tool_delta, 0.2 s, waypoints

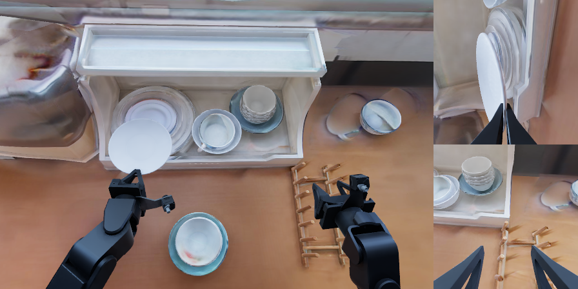R 289 605 149, -10 57 81, 99 0 12, 57. L -166 658 190, 2 47 88, 0 88 -47, 3. Camera 782, 5 92 38, 100 -5 0

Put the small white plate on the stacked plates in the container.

R500500500500500500501 L504486535499497499497
